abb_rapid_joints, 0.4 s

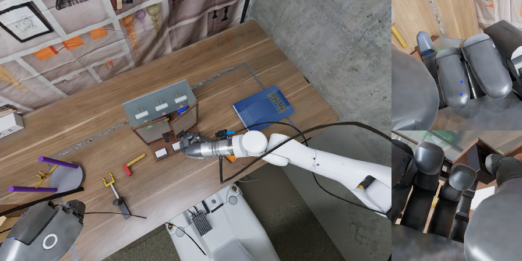R joints -35 -51 -44 -108 -142 19 -22, 563 -57 79, 93 12 -34, 13 -99 -1, 13, tips -43 -148 235, -43 -170 235, -11 -127 172, 11 -127 167, 23 -134 139. L joints 54 73 -25 -122 36 -61 -37, 454 296 335, 61 43 -67, 57 -82 -1, 30, tips -72 145 220, -72 184 221, -32 148 128, -13 151 125, 2 166 111. Camera 351 12 776, 29 -16 -94, -47 -88 0
T_ROB_R: MoveAbsJ [-35.3,-51.2,-44.5,-107.8,-142.1,19.2,-21.8], vmax, fine, tool0;
T_ROB_R: g_MoveTo 12.8;
T_ROB_R: Set_thumb [-42.8,-148.0,235.4];
T_ROB_R: Set_index [-43.1,-169.7,235.3];
T_ROB_R: Set_middle [-10.8,-127.3,172.5];
T_ROB_R: Set_ring [10.7,-126.8,166.8];
T_ROB_R: Set_little [22.9,-134.0,139.4];
T_ROB_L: MoveAbsJ [54.5,73.2,-25.5,-121.6,35.9,-61.3,-37.0], vmax, fine, tool0;
T_ROB_L: g_MoveTo 29.7;
T_ROB_L: Set_thumb [-71.6,144.7,219.8];
T_ROB_L: Set_index [-71.6,184.5,220.9];
T_ROB_L: Set_middle [-32.2,148.3,127.6];
T_ROB_L: Set_ring [-12.9,150.6,125.2];
T_ROB_L: Set_little [1.7,166.0,111.4];

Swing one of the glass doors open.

T_ROB_R: MoveAbsJ [-31.1,-54.7,-46.4,-97.5,-145.1,6.4,-44.3], vmax, fine, tool0;
T_ROB_R: g_MoveTo 9.3;
T_ROB_R: Set_thumb [-43.0,-147.7,235.6];
T_ROB_R: Set_index [-43.2,-169.9,235.4];
T_ROB_L: g_MoveTo 32.1;
T_ROB_L: Set_thumb [-71.5,144.9,219.8];
T_ROB_L: Set_index [-71.5,184.2,220.9];
